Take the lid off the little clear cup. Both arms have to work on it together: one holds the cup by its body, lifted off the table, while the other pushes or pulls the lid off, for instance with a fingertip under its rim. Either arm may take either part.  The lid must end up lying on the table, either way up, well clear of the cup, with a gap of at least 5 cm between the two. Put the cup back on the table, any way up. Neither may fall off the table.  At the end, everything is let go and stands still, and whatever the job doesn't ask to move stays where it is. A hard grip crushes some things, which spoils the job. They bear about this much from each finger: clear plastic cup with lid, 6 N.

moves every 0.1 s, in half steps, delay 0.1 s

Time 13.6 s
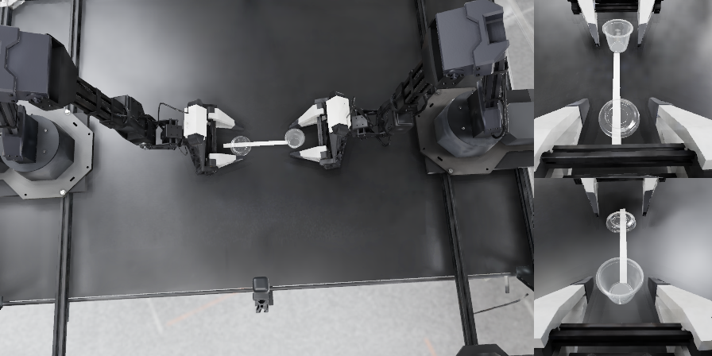C576 R511742332409541496496501600059 L483739328590544505505502400064

L494512498
L496508500
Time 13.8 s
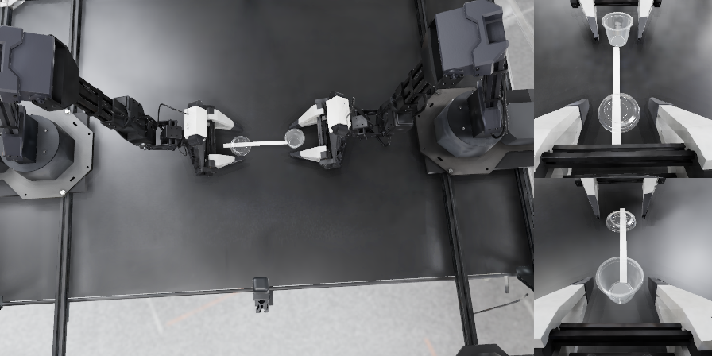C576 R511742332409541496496501600059 L482741328589545505505502400064

R508494502 L490496500
R518488503 L482488499
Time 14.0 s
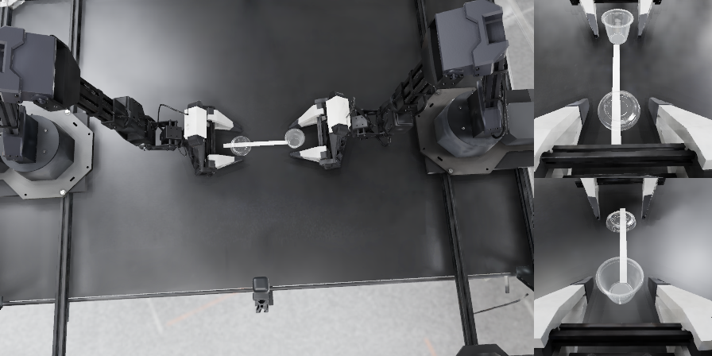C576 R511742332409541496496501600059 L482742328589546505505502400064

R538466502 L466464497
R554446504 L454440496
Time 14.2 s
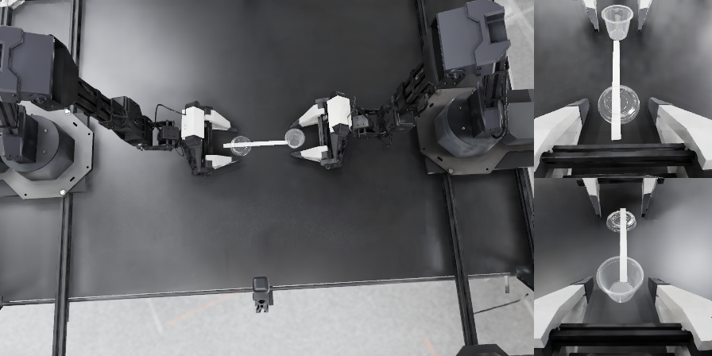C576 R512741332409541496496501600059 L479741328588547505505502400064

R556432504 L454424496
R556430504 L456422496
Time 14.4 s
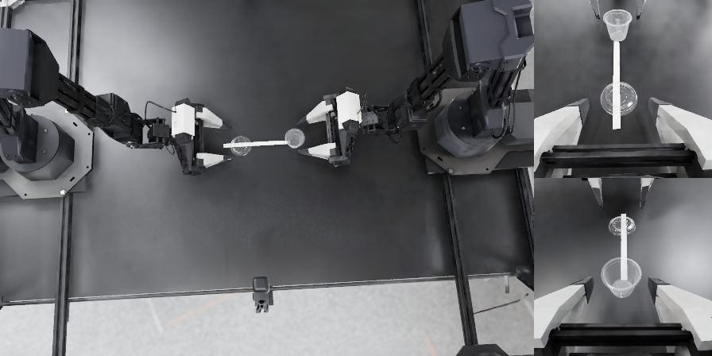C576 R516735332408540496495501600059 L475736328588547505505502400064

R544446504 L468438497
R534468505 L478456499
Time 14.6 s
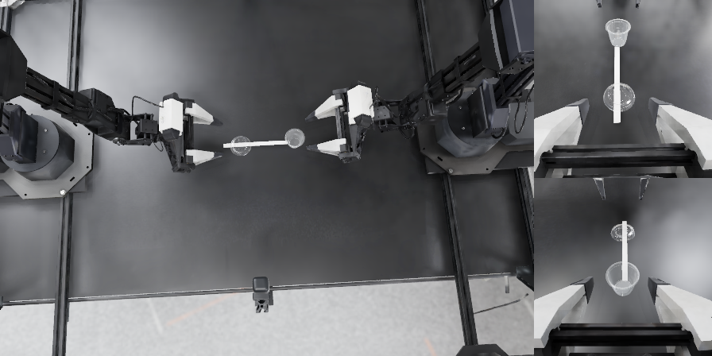C576 R520729332408539495495500600059 L471730328588546505505502400064

R520486505 L490476498
R514498503 L496488500
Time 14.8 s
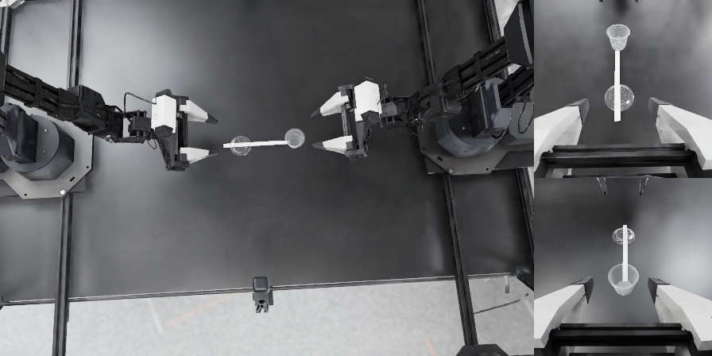C576 R522725332408539495495500600059 L470727328588546505505502400064

R512506503 L500494500
R510506504 L500496500
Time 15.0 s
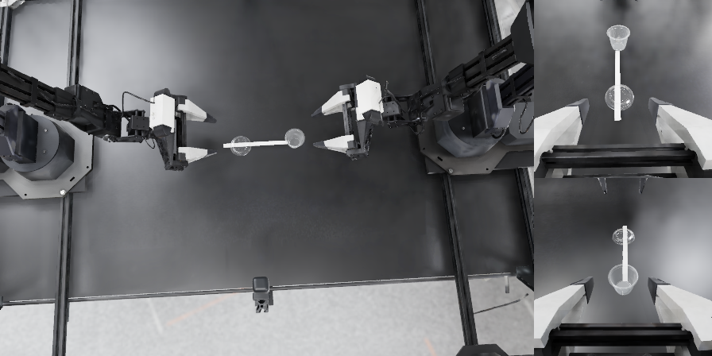C576 R522725332408540495495500600059 L469726328588546505505501400064

R508506504 L500494500
R508506504 L500496500
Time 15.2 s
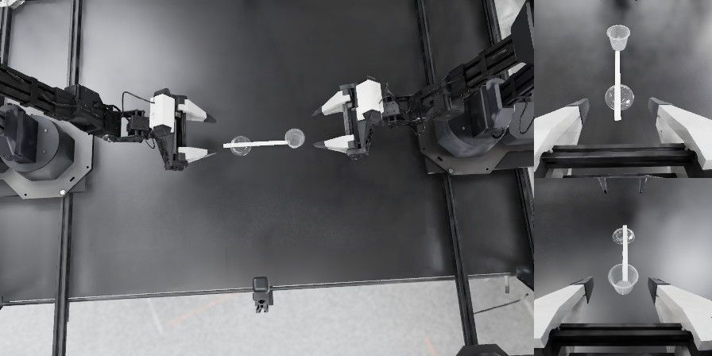C576 R523725332408540495495500600059 L469726328588547505505502400064

R508506502 L502496500
R504502502 L502496500
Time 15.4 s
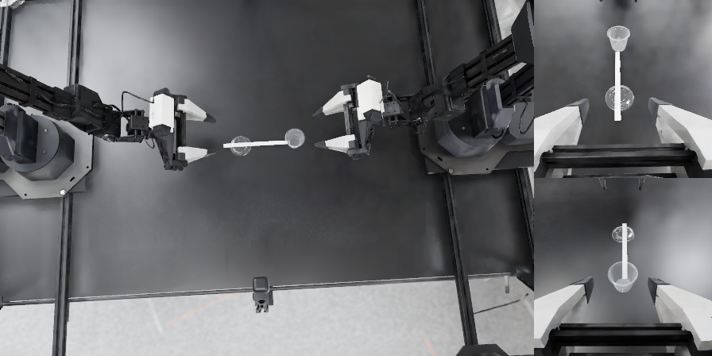C576 R523725332409540495495500600059 L469726328588546505505502400064

hold
hold
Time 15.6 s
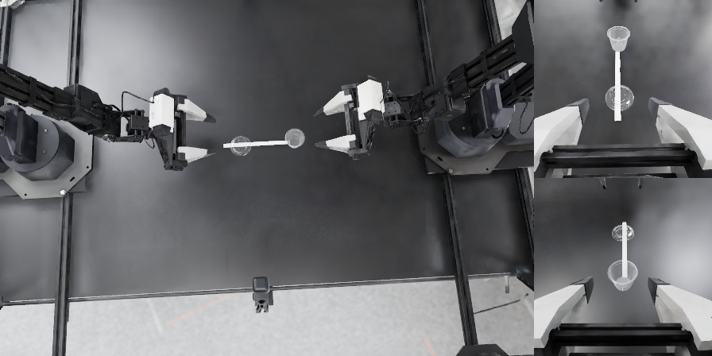C576 R523726332409541495495501600059 L469726328588546505505502400064

hold
hold
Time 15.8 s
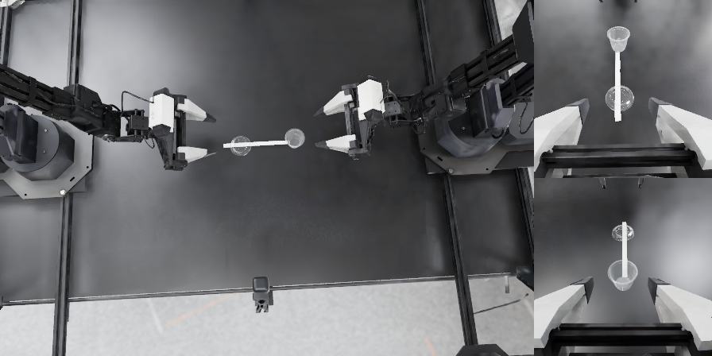C576 R524726332409541495495501600059 L469726328589546505505502400064

hold
hold
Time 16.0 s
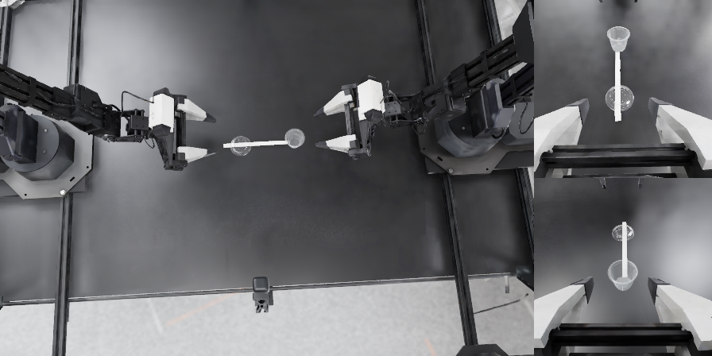C576 R524726332409541495495501600059 L469726328589546505505502400064

hold
hold
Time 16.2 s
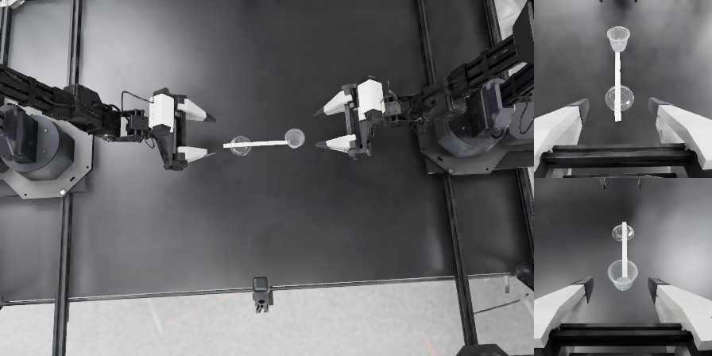C576 R524726332409541495495501600059 L469726328589546505505502400064

hold
hold
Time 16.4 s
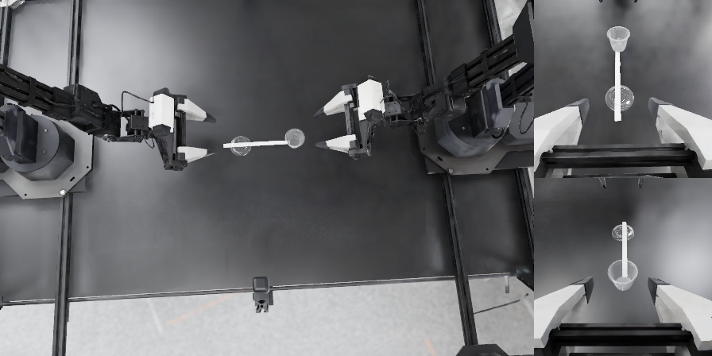C576 R524726332409541495495501600059 L469726328588546505505502400064

hold
hold
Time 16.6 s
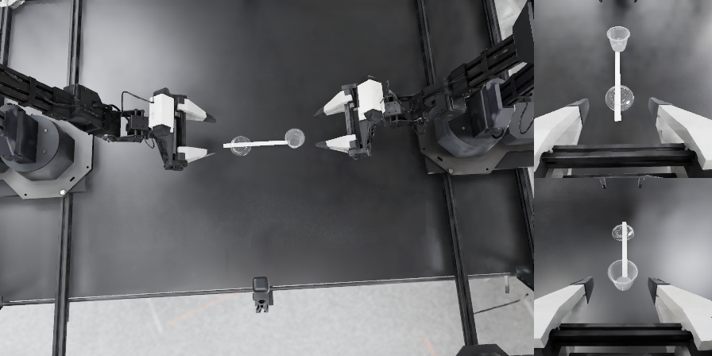C576 R524726332409541495495501600059 L469726328588546505505502400064

hold
hold
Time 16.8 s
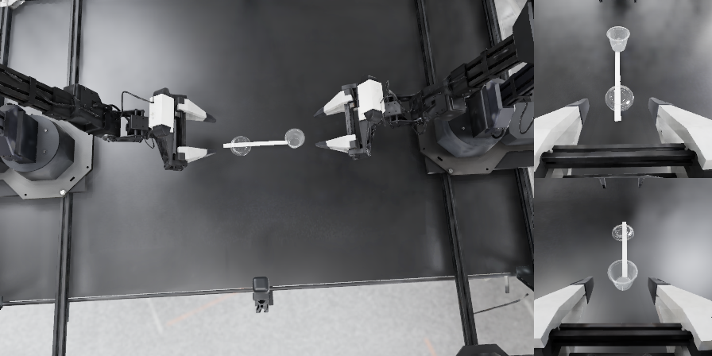C576 R524726332409541495495501600059 L469726328588546505505502400064

done
